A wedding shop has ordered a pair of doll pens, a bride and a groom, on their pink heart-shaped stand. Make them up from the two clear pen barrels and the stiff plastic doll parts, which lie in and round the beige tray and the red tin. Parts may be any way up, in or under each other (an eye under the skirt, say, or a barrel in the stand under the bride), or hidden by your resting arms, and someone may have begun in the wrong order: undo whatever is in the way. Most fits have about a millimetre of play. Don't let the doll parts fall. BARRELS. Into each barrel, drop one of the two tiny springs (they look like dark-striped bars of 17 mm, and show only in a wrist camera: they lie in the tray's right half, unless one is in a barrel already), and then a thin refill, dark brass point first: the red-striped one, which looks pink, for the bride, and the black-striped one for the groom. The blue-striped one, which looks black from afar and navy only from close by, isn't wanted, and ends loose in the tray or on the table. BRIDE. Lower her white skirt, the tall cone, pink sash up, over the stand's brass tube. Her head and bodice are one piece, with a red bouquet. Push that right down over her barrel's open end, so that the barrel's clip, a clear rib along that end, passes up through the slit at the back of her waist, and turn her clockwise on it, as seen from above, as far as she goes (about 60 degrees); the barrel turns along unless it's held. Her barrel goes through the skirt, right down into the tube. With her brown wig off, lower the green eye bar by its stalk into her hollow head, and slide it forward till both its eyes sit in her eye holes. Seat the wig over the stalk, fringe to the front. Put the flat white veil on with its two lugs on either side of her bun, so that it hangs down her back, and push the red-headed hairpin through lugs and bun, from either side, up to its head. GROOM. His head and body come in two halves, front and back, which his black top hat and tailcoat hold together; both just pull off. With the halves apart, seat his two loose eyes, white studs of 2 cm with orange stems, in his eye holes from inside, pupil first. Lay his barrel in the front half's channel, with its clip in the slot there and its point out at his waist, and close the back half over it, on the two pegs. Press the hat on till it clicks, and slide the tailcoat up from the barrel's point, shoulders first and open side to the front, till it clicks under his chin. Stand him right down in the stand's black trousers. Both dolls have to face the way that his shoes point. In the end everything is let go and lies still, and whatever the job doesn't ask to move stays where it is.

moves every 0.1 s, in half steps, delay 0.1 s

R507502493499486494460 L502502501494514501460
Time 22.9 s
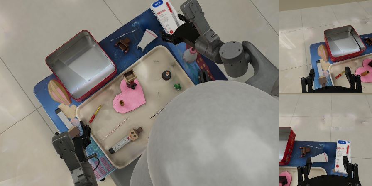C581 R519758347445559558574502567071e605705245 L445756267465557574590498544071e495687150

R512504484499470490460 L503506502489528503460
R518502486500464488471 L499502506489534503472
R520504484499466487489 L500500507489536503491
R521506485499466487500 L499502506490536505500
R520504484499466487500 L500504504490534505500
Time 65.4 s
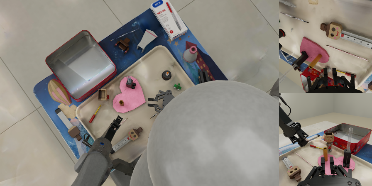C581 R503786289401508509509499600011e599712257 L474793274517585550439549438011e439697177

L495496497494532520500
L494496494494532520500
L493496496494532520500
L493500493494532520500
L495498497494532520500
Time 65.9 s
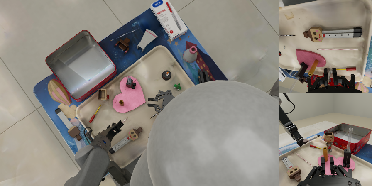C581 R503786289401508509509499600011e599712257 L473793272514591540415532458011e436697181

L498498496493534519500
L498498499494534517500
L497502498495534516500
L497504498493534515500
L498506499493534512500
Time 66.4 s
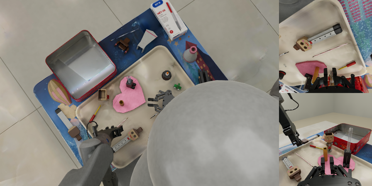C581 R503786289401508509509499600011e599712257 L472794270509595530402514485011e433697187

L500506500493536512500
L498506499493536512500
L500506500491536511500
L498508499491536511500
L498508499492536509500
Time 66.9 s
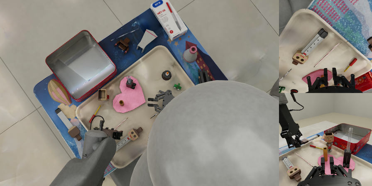C581 R503786290401508509509499600011e599712257 L471796269507598520402503518011e430697195

L498508496490536508500
L497508498490536508500
L497506501491536506500
L497506498490538505500e474474568
L495508497489538507500e473468577
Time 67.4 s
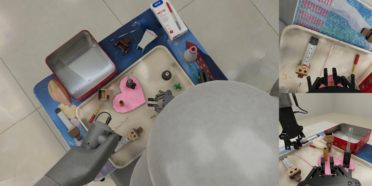C581 R503786290401508509509499600011e599712257 L471798267505599509413500549011e427695207

L490506501490538508500
L493514500490536508500
L494522499491536506500
L497526498495520504500e499478566
Re508498505 L496522500498506503500e501482548
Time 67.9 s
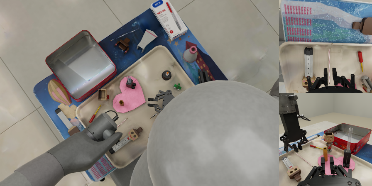C581 R503786290401508509509499600011e599712257 L471802266501600499432501573011e424690223

Re508498505 L491518504
L496516502
L498514499
L502514497e503494518
L502514497e503492521
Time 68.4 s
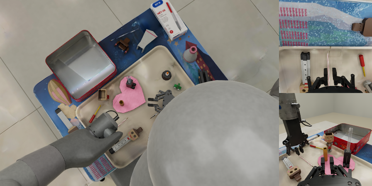C581 R503786290401508509509499600011e600712258 L470806266500600499433501575011e424689229

L495512504
L496508502
hold
hold
hold
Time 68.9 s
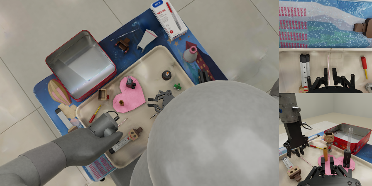C581 R503786289401508509509499600011e600712258 L470808267500600499434500575011e425688232

hold
L501506498
L501512498
L501514498
L502510497
L502506497
L501506498
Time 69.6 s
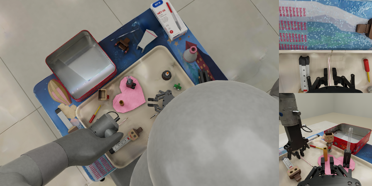C581 R503786290401508509509499600011e600712258 L470810266500600499434500575011e426689233

L501506498
L501506498
L501504498e499494509
Le499494509
hold
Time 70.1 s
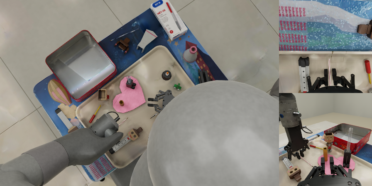C581 R503786290401508509509499600011e600712258 L470811266500600499434501575010e427689233

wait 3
L501504498
L501504498
L501504498
L501504498
L501504498
L501504498501500498495
L501504498501500498495
L498502496500500500495
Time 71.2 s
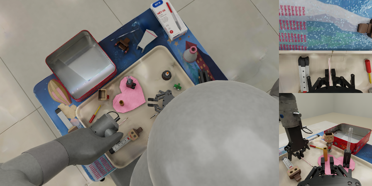C581 R503786290401508509509499600011e600712258 L470812267500600499434501575004e427689234

hold
hold
hold
L498500496500500500508
hold
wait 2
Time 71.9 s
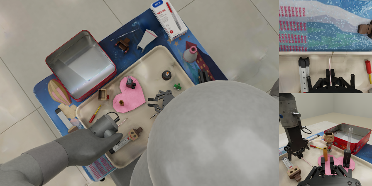C581 R503786290401508509509499600011e600712258 L470812266500600500434500575002e426689233

hold
L500472500499496497500
L502444501500492496500
L501442517505480492500
L504454519505470484500
L504460517506466483500
L505460515506466483500
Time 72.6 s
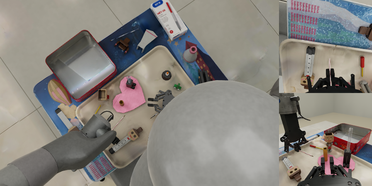C581 R503786290401508509509499600011e600712258 L470801266508600501423506563002e421684226

L506462513506466483500
L504462517506466483500
L503462514506466483500
L502462515506466483500
L503462514506466483500
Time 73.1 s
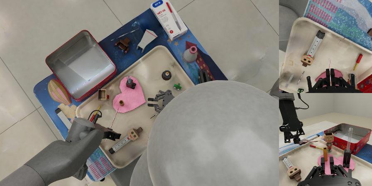C581 R503786290401508509509499600011e600712258 L471792268523597509409518537002e417681213

L502462515506466483500
L501462513506466483500
L501460513506466483500
L501460513503468483500
L500462514502468482500
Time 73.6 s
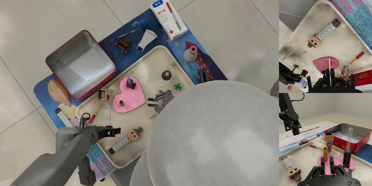C581 R503786290401508509509499600011e600712258 L472783270534592521406533508002e416677201

L500460514499470478500
L500460512498472477500
L502460515497472475500
L503460514495472473500
L500460514495474473500
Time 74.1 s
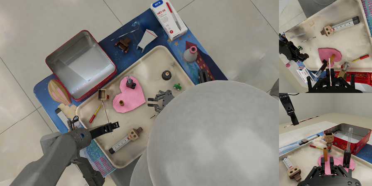C581 R503786290401508509509499600011e600712258 L473773272545584529416551481002e416673194

L500462514494474475500
L499462513494472475500
L499462513496472476500
L499462513496474476500
L503460514495474473500
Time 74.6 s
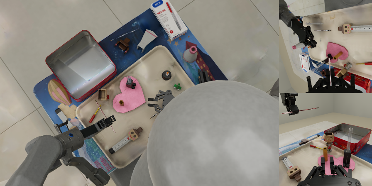C581 R503786290401508509509499600011e600712258 L474764273556575536438567459002e416670189

L501460513495474473500
L500460512494474475500
L501464517494474475500
L503468521495474473500
L506478528492478471500
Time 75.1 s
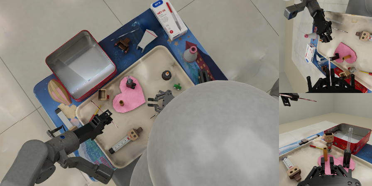C581 R503786290401508509509499600011e600712258 L475755276563563546468575442002e416667185

L505486529490480470500
L508492536490482470500e503528514
L510496537489482472500e505534518
L512500538489482472500
L512500538489484469500
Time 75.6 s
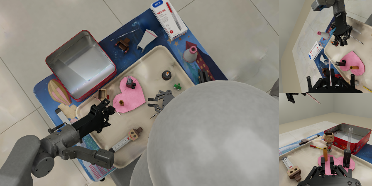C581 R503786290401508509509499600011e600712258 L477752283570549552501573431002e417672188

L512500538489484469500
L513500536488486471500
L515500533484488469500
L514500535485490467500
L513502536487490468500
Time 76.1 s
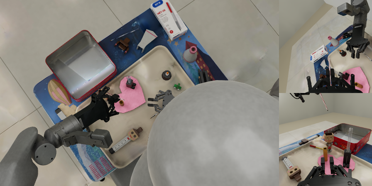C581 R503786290401508509509499600011e600712258 L481752292575534557530558425002e418680195

L513502536486490470500
L514500535484492469500
L514500535485492467500
L514502535485492467500
L514502535485494467500
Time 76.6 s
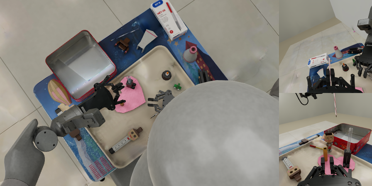C581 R503786290401508509509499600011e600712258 L484751301578519560552534422002e421687204

L509502520492498483500
L507502519492498486500e515522514
L508500521489498479500e518526516
L510498525492498479500
L504498517497498489500
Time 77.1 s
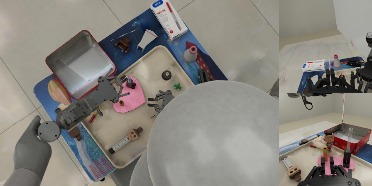C581 R503786290401508509509499600011e600712258 L487752306579509561559515421002e424693209

L503498514498498492500
L502496515495498490500
L505496518495498490500
L504496517496498488500
L505496515496500488500
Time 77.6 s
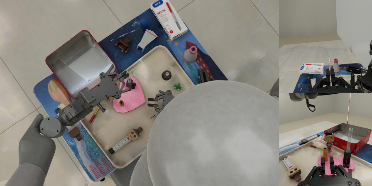C581 R503786290401508509509499600011e600712258 L488752309579504562561505421002e426695212

L503498514496500491500
L501498510
L500498507
L500496504
L500496504
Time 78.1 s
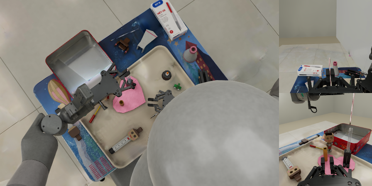C581 R503786290401508509509499600011e600712258 L488752311579501562562500421002e428697214

L500496504
L500496504
L501498503
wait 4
L502506501
L503512502
L502512501
L500510500
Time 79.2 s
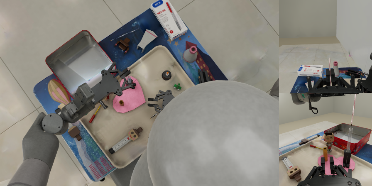C581 R503786290401508509509499600011e600712258 L489753311579501562562500421002e429698215

L500510500
L500510500
L500526500
L500542500
L501546498
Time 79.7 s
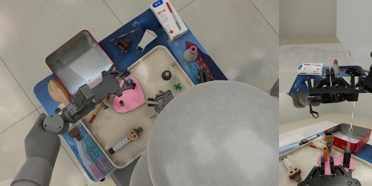C581 R503786290401508509509499600011e600712258 L489757311579501562562500421002e431700217

L500540500
L500530500
L500524500
L500522500
L500518500
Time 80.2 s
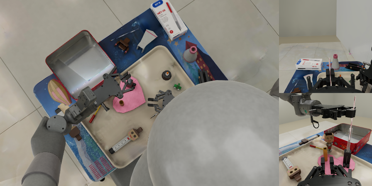C581 R503786290401508509509499600011e600712258 L489766311579501562562500421002e438705221

L499514502e518514497
L499514502e518514497
L499512502
L500506500
L500508500
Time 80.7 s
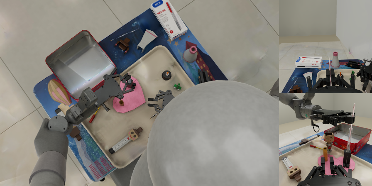C581 R503786290401508509509499600011e600712258 L489769311579501562562500421002e442708223

L499510502
L500508500
hold
hold
hold
